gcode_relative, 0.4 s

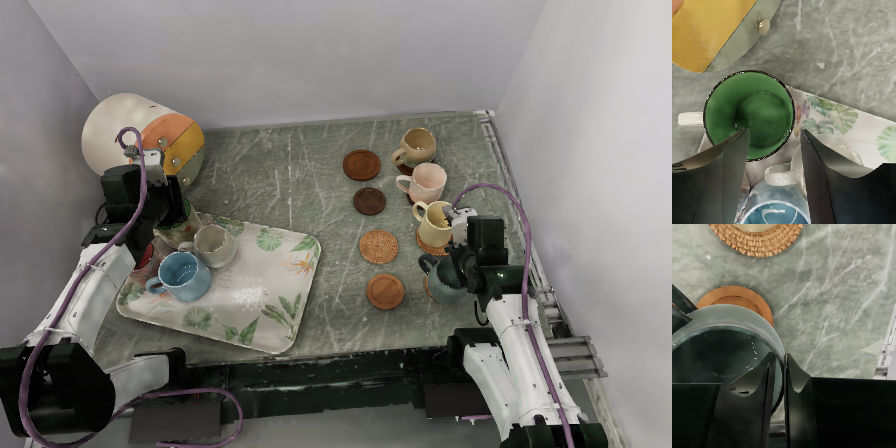R 189 -340 105, 59 -13 -79, 14 -95 26, 6. L 360 310 183, 82 3 -57, 2 -100 -2, 41. Camera -140 -40 909, 50 -2 -87, -7 -100 -2

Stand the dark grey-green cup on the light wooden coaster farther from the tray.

T1 G91 G1 X0.1 Y-0.3 Z-10.7 A0.0 B0.2 C-0.4 S0.0
T2 G91 G1 X2.9 Y-6.0 Z-12.9 A0.5 B-0.1 C-0.8 S39.7
